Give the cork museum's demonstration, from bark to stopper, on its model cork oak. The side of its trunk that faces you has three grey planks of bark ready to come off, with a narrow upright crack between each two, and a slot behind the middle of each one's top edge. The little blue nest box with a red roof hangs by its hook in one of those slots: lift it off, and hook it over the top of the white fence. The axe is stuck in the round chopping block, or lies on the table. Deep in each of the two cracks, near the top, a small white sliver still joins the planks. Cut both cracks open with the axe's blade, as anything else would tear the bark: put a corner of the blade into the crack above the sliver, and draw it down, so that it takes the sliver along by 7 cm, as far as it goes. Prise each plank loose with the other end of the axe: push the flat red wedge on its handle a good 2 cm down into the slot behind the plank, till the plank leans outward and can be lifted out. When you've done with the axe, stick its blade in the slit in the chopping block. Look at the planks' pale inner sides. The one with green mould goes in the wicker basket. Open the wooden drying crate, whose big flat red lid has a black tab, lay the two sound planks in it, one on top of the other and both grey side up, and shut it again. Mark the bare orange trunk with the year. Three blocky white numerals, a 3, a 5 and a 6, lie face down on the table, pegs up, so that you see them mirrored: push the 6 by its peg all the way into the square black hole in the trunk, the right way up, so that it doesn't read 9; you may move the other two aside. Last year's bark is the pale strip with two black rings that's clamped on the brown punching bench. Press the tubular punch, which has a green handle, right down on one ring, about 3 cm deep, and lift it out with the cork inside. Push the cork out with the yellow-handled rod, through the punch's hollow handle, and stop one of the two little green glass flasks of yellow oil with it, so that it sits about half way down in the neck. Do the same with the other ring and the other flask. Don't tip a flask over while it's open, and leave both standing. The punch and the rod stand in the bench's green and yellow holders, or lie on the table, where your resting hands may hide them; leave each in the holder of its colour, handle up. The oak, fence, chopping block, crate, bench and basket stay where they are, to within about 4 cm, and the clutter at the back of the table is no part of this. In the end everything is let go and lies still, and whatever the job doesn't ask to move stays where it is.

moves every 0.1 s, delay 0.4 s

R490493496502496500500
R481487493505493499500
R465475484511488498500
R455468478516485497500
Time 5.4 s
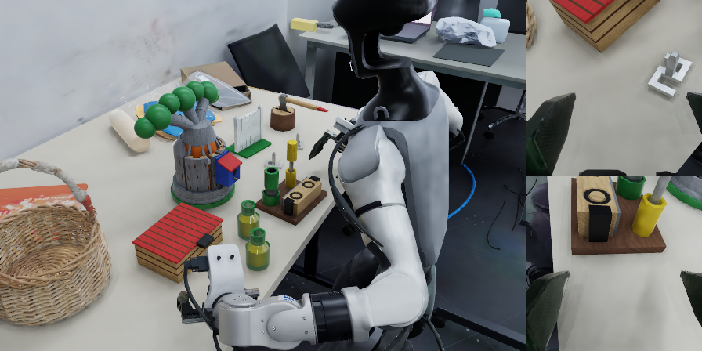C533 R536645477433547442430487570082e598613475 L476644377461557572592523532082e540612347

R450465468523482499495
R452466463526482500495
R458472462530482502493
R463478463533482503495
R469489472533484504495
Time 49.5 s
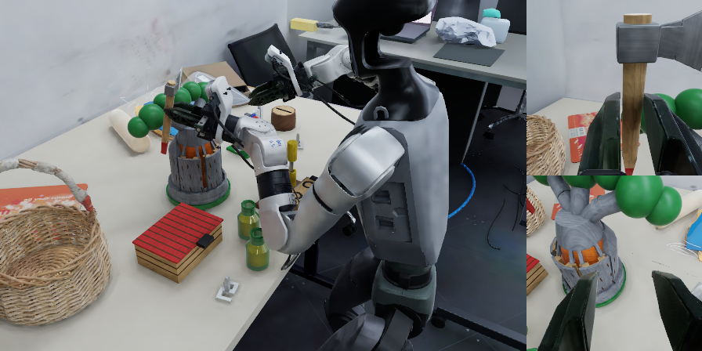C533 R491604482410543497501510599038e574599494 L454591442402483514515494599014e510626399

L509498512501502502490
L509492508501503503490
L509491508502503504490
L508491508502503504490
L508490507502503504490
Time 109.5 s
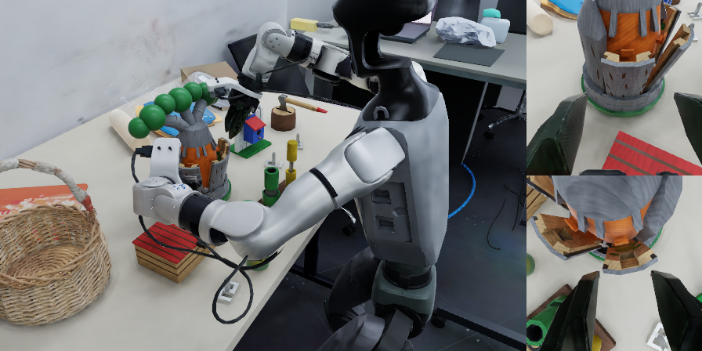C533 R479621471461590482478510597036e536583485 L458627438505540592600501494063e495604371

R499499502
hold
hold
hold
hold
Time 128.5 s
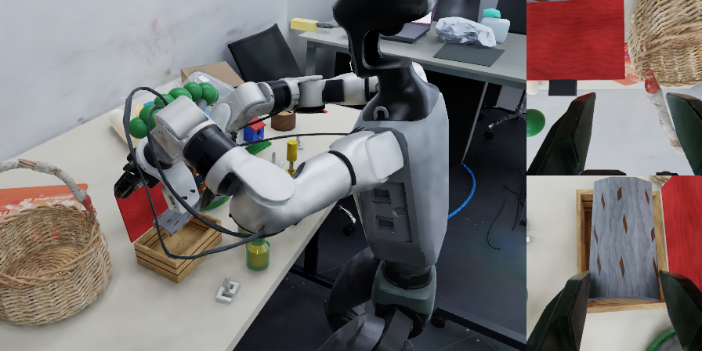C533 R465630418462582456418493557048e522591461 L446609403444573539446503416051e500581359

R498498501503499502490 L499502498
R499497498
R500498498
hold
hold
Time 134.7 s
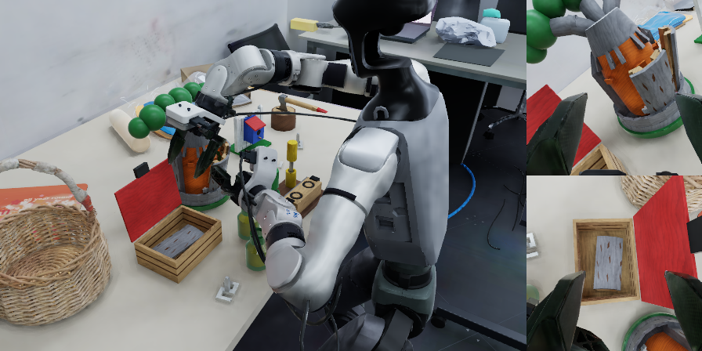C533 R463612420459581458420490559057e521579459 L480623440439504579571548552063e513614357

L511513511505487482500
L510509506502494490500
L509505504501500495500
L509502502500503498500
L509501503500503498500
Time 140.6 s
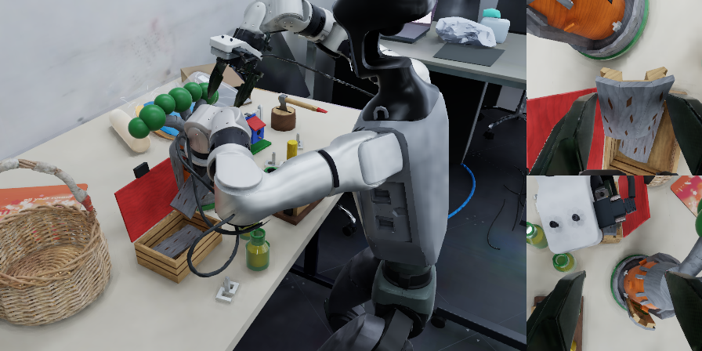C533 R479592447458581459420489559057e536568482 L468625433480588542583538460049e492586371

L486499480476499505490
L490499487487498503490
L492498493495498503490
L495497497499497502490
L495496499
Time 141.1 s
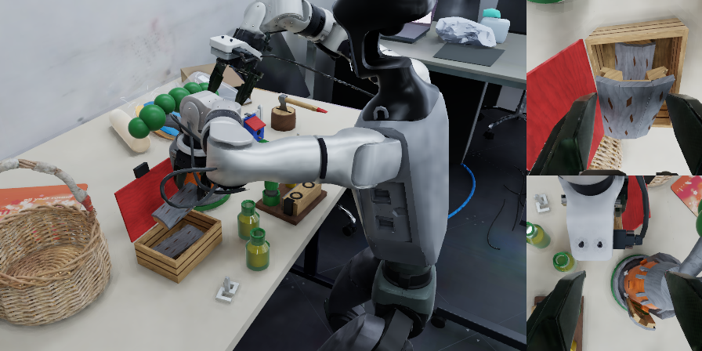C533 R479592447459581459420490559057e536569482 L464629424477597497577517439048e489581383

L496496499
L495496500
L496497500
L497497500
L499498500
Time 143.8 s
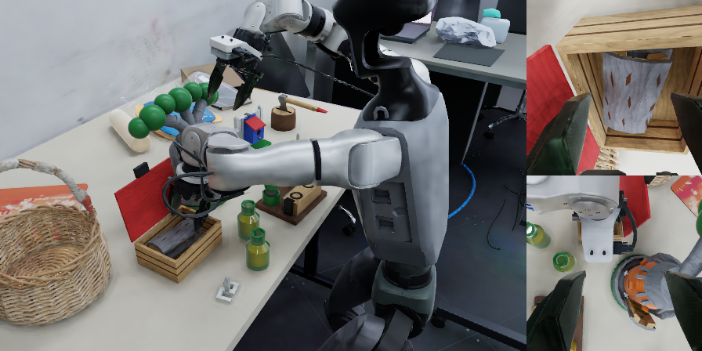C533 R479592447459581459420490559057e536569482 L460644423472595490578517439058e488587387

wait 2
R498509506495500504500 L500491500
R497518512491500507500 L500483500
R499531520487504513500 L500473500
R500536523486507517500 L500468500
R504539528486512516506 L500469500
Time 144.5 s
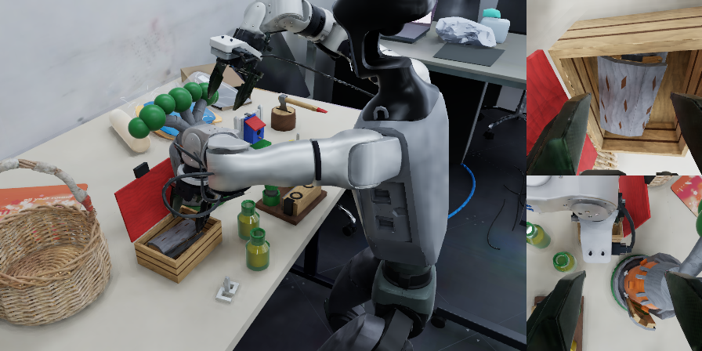C533 R479593448458581458420490560057e537570483 L461644422473596490578515439058e488587387

R504535529487516516506 L500473500
R506532533489519510505 L500484499
R508531534491520505500 L500492500
R506522528493516501500 L500497500e502490501
R504519523494513499500 L499497501e502489501
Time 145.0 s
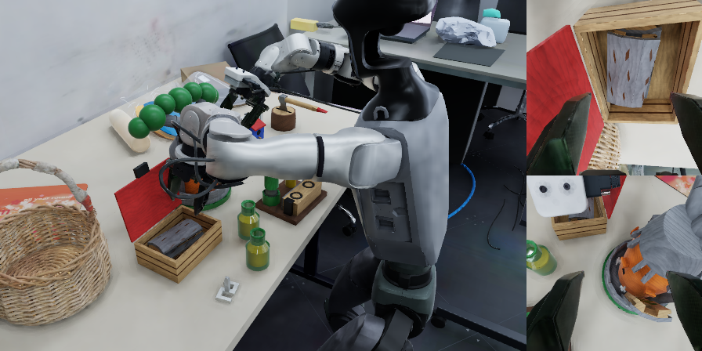C533 R481613462442566453432493573061e550589493 L461633422473596489578515439058e488581386

R501508513497507499500
R500502506498504500500 L500502498
R499497500
R499497499 L498498500
R500498499 L498498500
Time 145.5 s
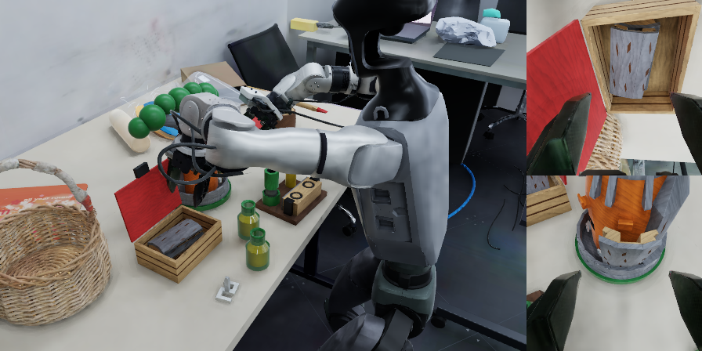C533 R484628475430561462453501588064e562598494 L461630423473596490578515439058e489577386

R500498499
R500498499
hold
hold
hold
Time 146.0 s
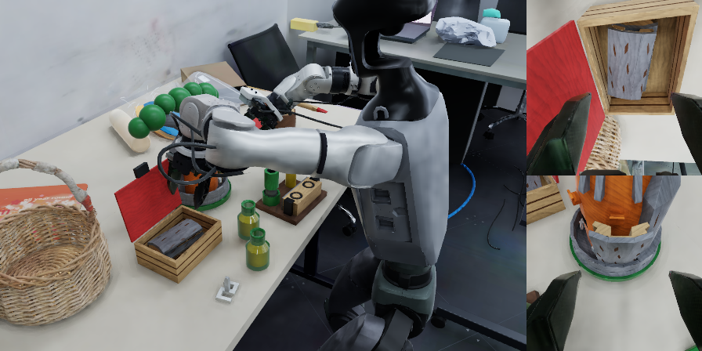C533 R484628476429560463455502589064e562599494 L461630422473596489577515439058e489577386

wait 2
R494505497
R488509494
R483513493
R483516494
R483516494
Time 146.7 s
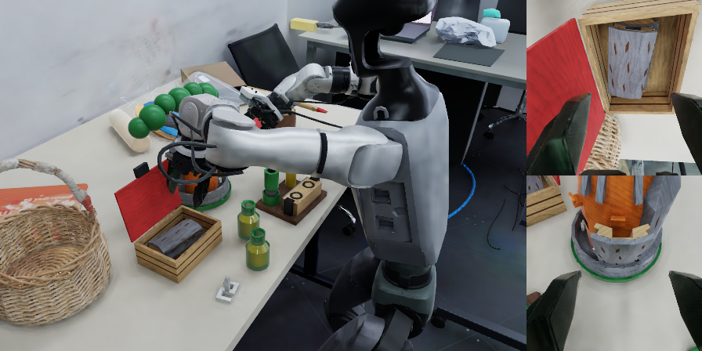C533 R484628476429560463455502589064e561599494 L461630422473596490578515439058e489577386

R483515495
R489510498
R495506501
R499502502502499500460
R499501500501499500460
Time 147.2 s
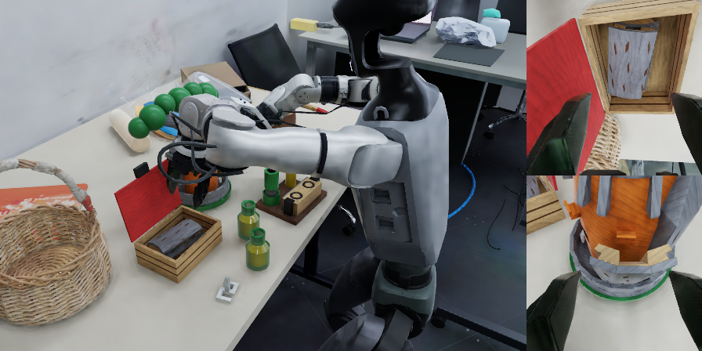C533 R477633471429559461455504589064e556603492 L461630422473596490578515439058e489577386

R499501499501499500460
R499501499501499500460
R499501499501499500460
R499500499501499500460
hold
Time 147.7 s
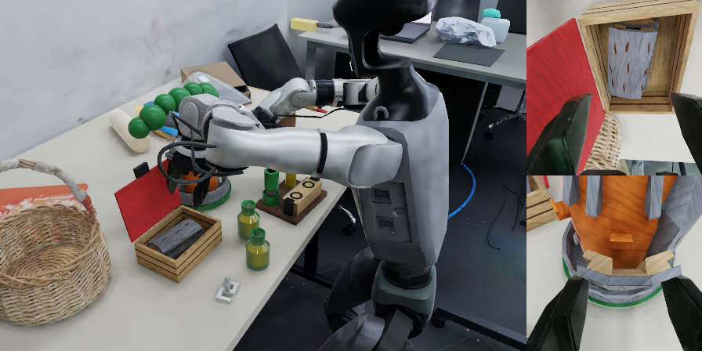C533 R475635471429559462455503589049e553604490 L461630422473596490578515439058e489577386

hold
hold
hold
L503501507506497499500
L506501513512493497500
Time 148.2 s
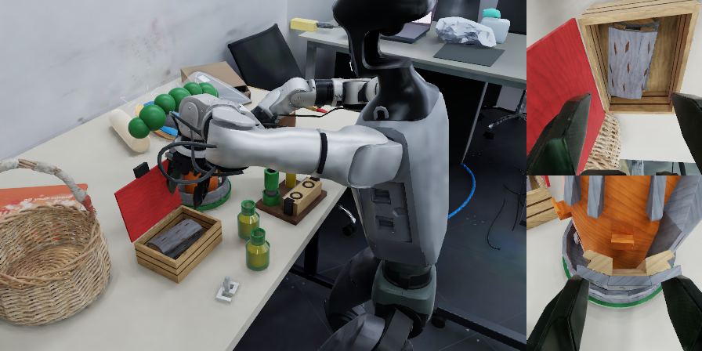C533 R475635471429560462454502589049e553604490 L461630422473596490578515439058e489577386

L513503522521488493500
L518504528527485490500
L522500531531483486500
L523494533532484484500
L522486531533486481500
L521480529533489479500
R502491500 L519473524533492478506
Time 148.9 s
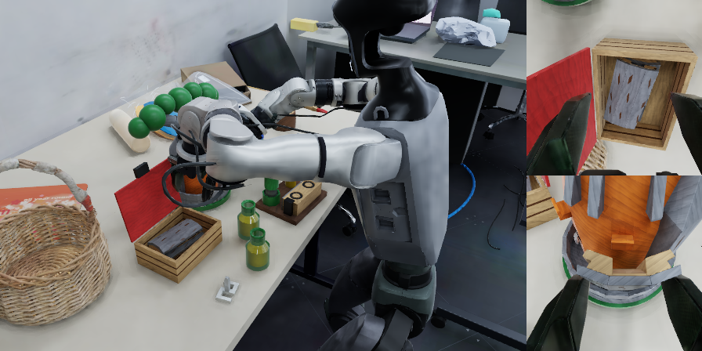C533 R475635471429560462454502589049e553604490 L465632429481598510588521457058e489581384

R504483501 L518469522534494478506
R505475502 L516466516534495478506
R506472503 L515464512535497477500
R514477499494500503490 L513460507535499477500
R521482495489499507490 L512459503536500478500
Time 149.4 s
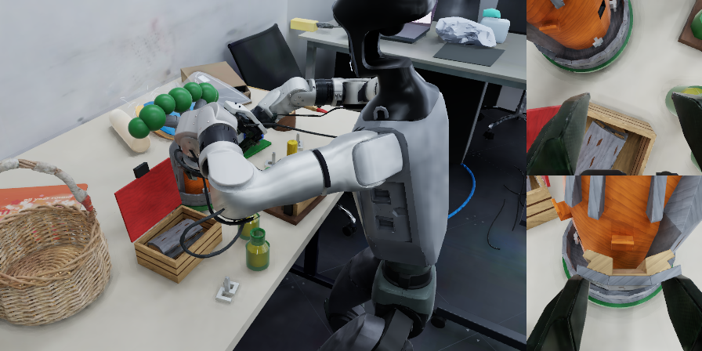C533 R475634471429560463454501589049e554603491 L473629439503586551599506484061e490591376

R522482487484498512490 L512458497536501478505e515524483
R517475481482497516490 L512457493536501478505e516526486
R512469475481498519490 L510456488536502479500
R509467474480498520490 L510456483536502480500
R506465474480499520490 L510459479536503479500
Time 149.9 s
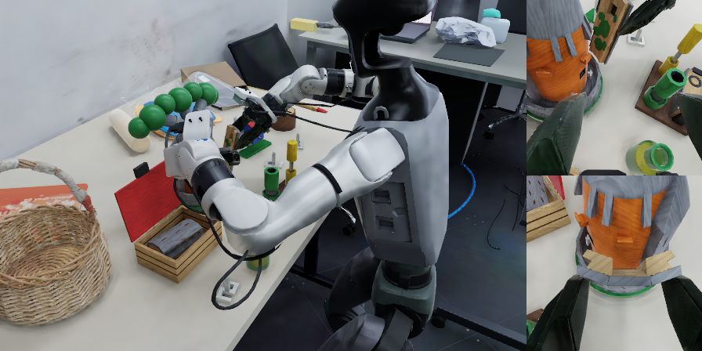C533 R481627472428556460455506589048e560601493 L479618441523547585596477487066e496599367

R505465475480499520490 L510461475536503479500
R505469478482500517490 L509463471536504480500
R505473482485500515490 L509466469535504481500
R507470479482500516490 L508472472529504485500
R509465474478499518490 L507478476524503489500
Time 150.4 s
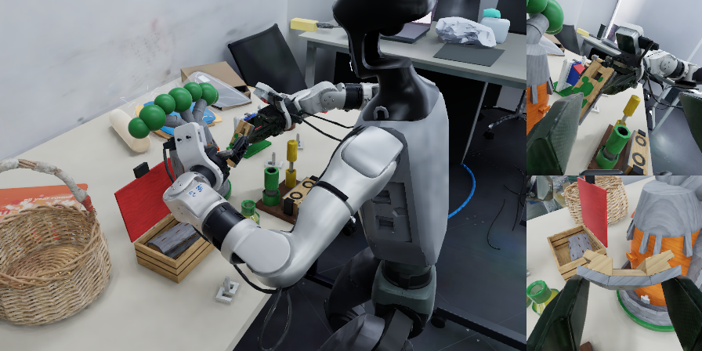C533 R487617462419523446450519584048e570608491 L484604436530490595585457468070e504610362

R513458470474498521490 L506485486514503495500
R516455468472498522490 L505492493507502498500
R519455468471497522490 L505496497e504505502
R521456469471496521490 L505497497e504506502
R519464475477496517490 L505499499
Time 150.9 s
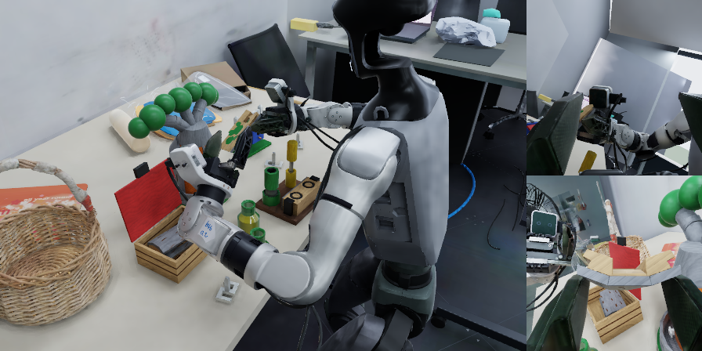C533 R490604453417485445444530577048e572617484 L486593426525445580573457447070e511617361

R516472479482496513490 L505500500
R511486486491496507490 L504500500
R507495491496497502490 L502500499
R505500494
R505500495
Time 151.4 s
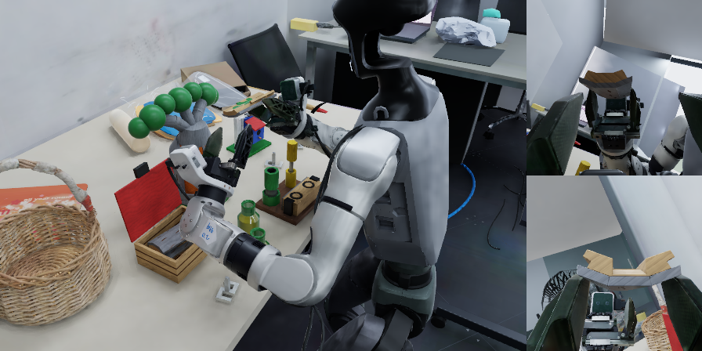C533 R496586442430441459431540560048e570628470 L487591425526442577572458445070e512619362

R504501495
R504501495
R503501496
R502501498
hold
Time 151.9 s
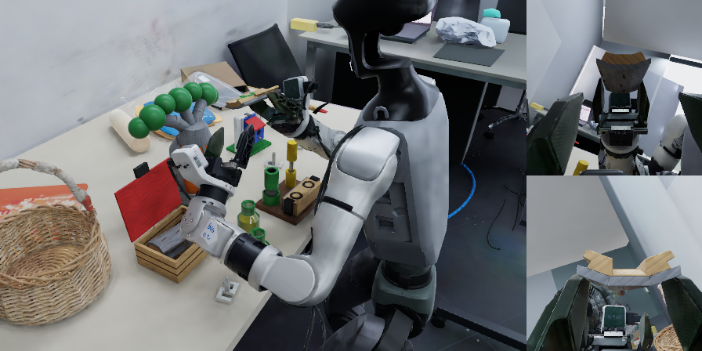C533 R498583441433436462429540557048e569630467 L487591425526442577572458444070e512619362

hold
hold
hold
hold
L503496506
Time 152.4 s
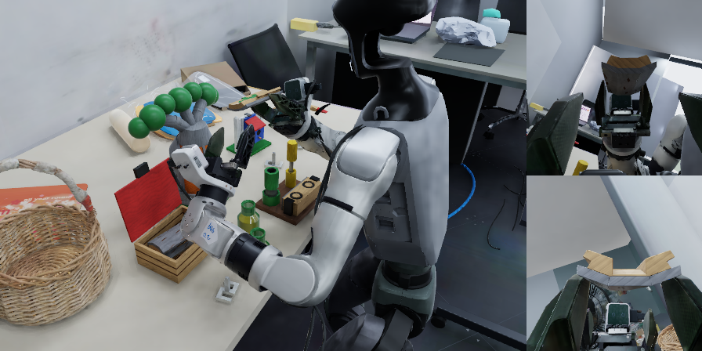C533 R499583440434436461428541556048e570630467 L487591424526442577572458444070e512619362

L505491511
L506487515501499500500
L506484516
L507484516
L507485516
L505490510
L502495504e501505506
L500498501501500499460e502504504
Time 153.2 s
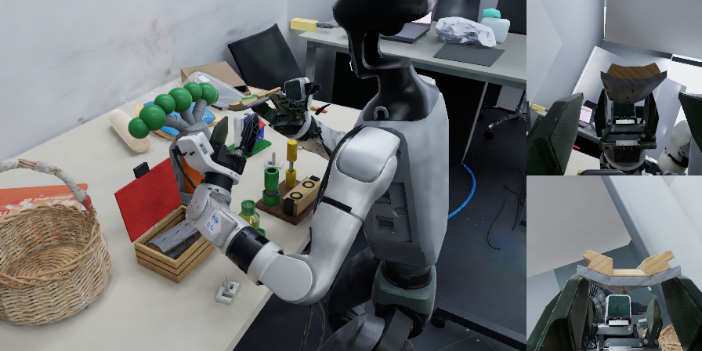C533 R499583440434436461428541556048e570630467 L489587430525442577573459445070e512620364

L500498501500500500460
L500499501499499501460
L501499501500500501460
L500500501500500500460
L500500501500500500460
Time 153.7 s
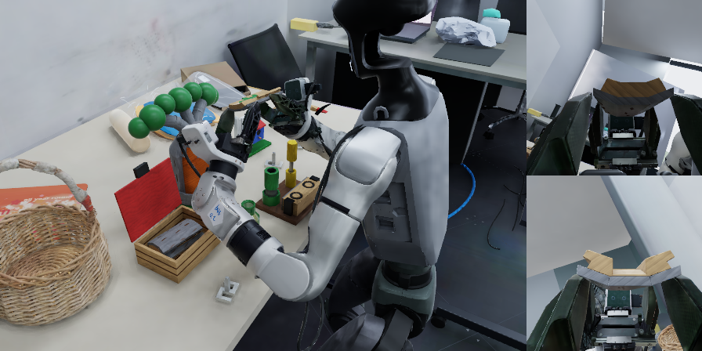C533 R499583440434436461428541556048e570630467 L490584433525440576572459444053e511622366

hold
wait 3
R499500499500500500526
R499500499500500500526
R500500499500500500522
R500500500500500501505
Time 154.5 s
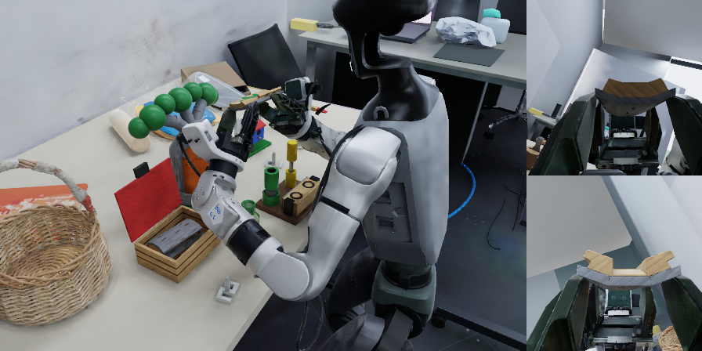C533 R499583440434436461427540556048e570630467 L491584433525441577572459445049e511622366

hold
hold
hold
hold
hold
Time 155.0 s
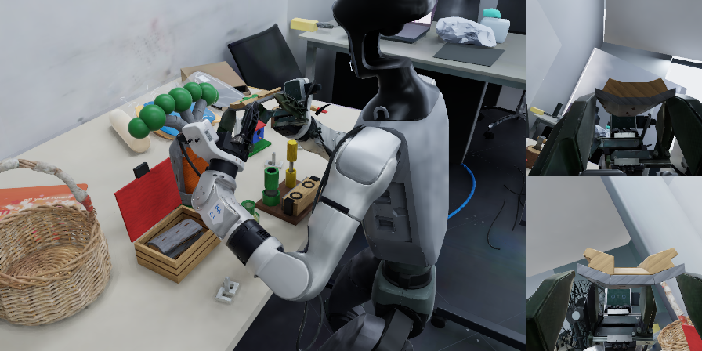C533 R498584440433437461428541556073e570630467 L491584433525441577573459445049e511622366

R507506503
R514513507
R519517510
R520515511
R513508508 L490501495497494502490
R506502505 L480502491494488503490
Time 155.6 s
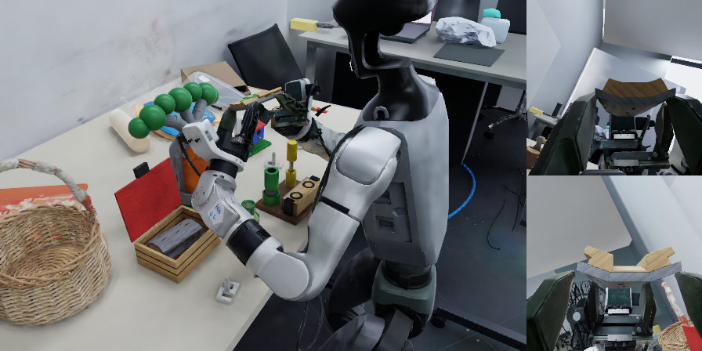C533 R500585440434436461428541556073e571630466 L491584433525441577573459445049e511622366

R501500503 L463508484488479505490
R500501503 L452512479483473506490e503487482
R500501503 L444516473479468506490e504484480
L441516469478467505490
L439516464477467504490
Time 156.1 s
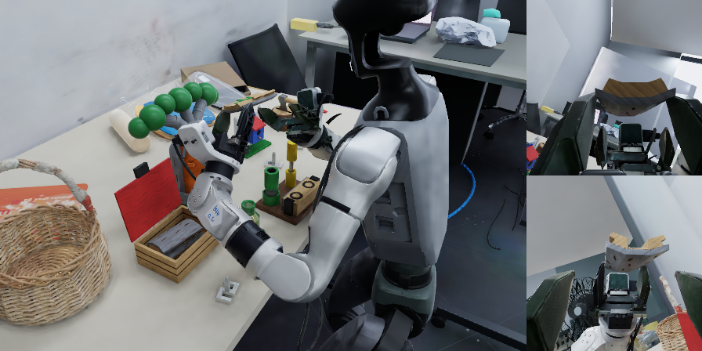C533 R505590443435436460427539556073e579629466 L487585431520445581578458453049e511620364

L439515460477467503490
L442515457478468501490
L446513457479470500490
L451511459481473499490
L456511460483475498490
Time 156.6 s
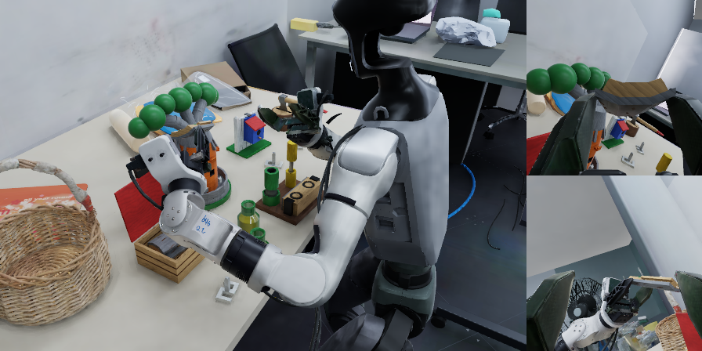C533 R505590443434436461428540556073e579629467 L463592417482474595590457506049e512612356

L463512464485478497490
L468511468486480496490
L469512470486480496490
L469513471485479495490
L468515476485478494490
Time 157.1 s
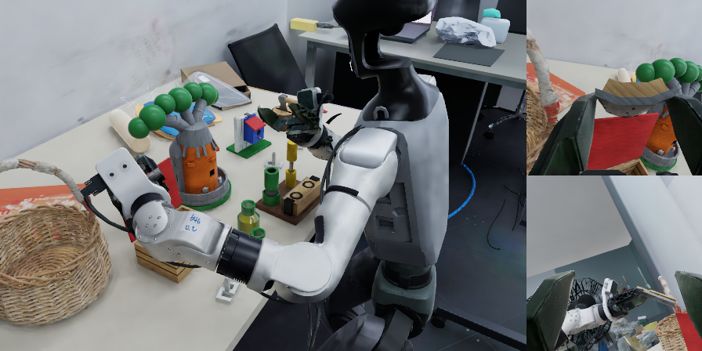C533 R505590443434436461428540556073e579629467 L443598400445502584577463551049e512604351

L467516479485478494490
L466516485486477494490
L465517488485475492490
L469514493485476492490
L474515494484477490490
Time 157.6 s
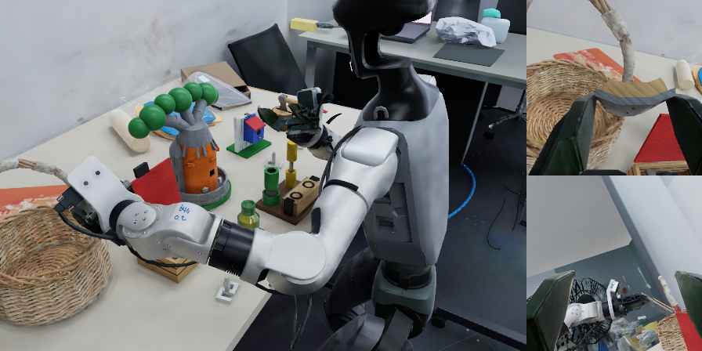C533 R505590443434436461428540556073e579629467 L430603388424521562555470578049e509600352

L480514493483479490490
L484510493482480490490
L488509492482482490490
L491506492483484491490
L495506490488489494490
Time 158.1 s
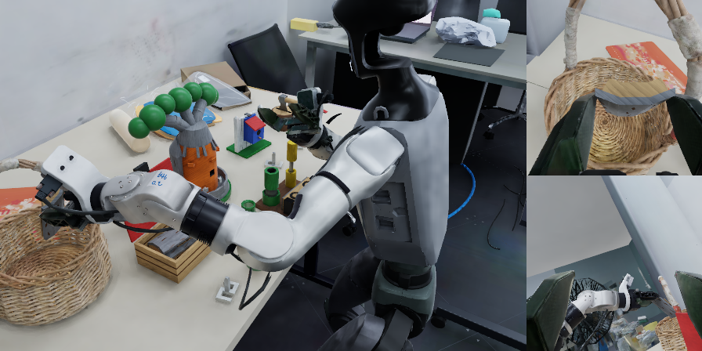C533 R505590443434436461428540556073e579629467 L417607387412538530525482595049e500598360

L498505490493494497490
L499502491496497499490
L499499495498498501490
L499498495498498501490
L498496496
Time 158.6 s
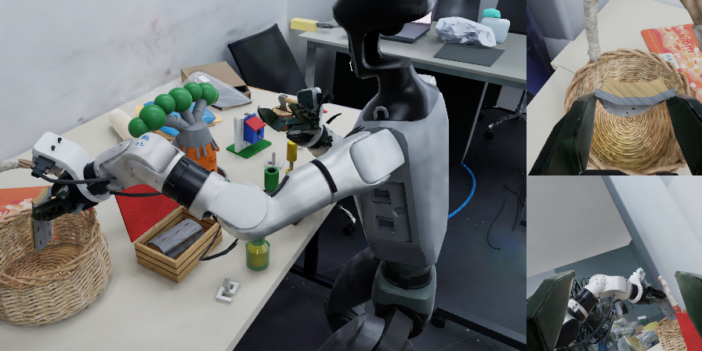C533 R505590443434436461428540556073e579629467 L413609387415552505504498600049e493595370

L498496498
L499497498
L500499498
hold
hold
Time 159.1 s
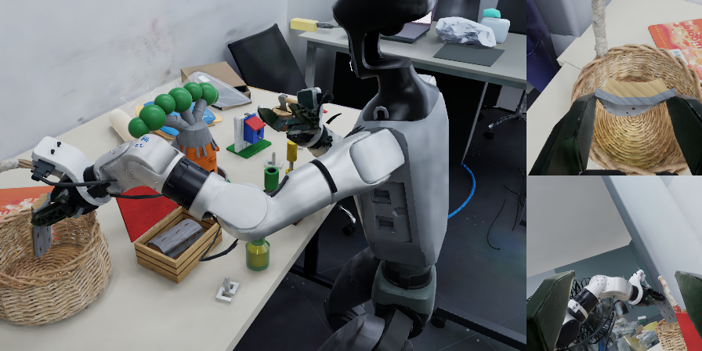C533 R505590443434436461428540556073e579629467 L413609386415552502503501600049e493595370

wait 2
L498511500
L496522500
L494533500
L493540501
L494534500
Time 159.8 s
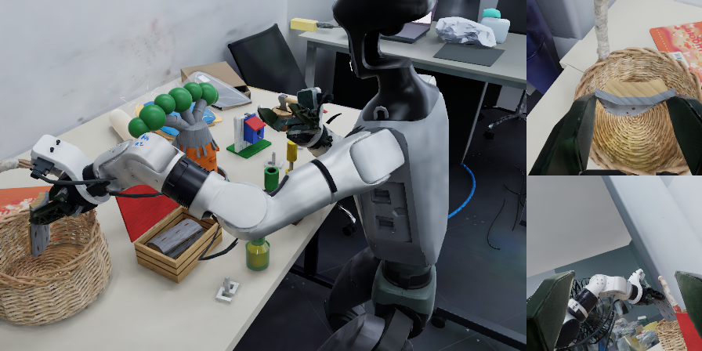C533 R505590443434436461428540556073e579629467 L413609385415552501502501600049e493595370

L494526499499499502490
L495521499
L496521500
L498513499
L499507499
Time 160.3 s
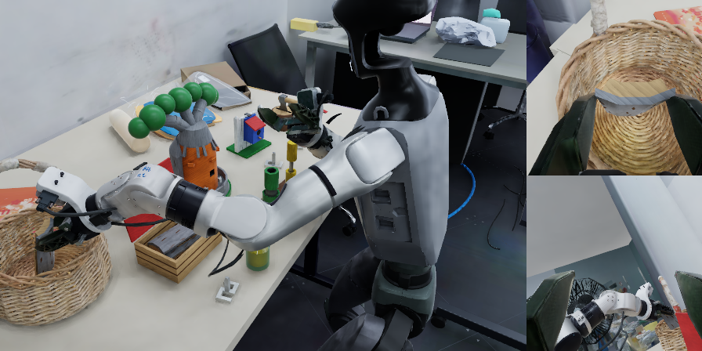C533 R505590443434436461428540556073e579629467 L411623386415552501502501600049e494601371

L500503500499500499523
L500503500499500499523
L500502501499500499519
L500502501
hold
